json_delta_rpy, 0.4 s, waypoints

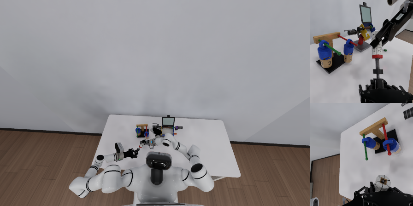R 309 114 189, 23 61 -76, -9 -76 -64, 30. L 249 181 121, 34 -74 -57, -82 -53 20, 26. Camera -102 11 1281, 63 -1 -78, -1 -100 0

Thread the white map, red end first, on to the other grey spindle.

{"right": {"position": {"x": -8.3, "y": 8.9, "z": -10.8}, "rotation": {"roll": 0.0, "pitch": 0.2, "yaw": -0.2}, "grip": 0.00}, "left": {"position": {"x": 0.3, "y": 0.3, "z": -0.1}, "grip": 0.00}}
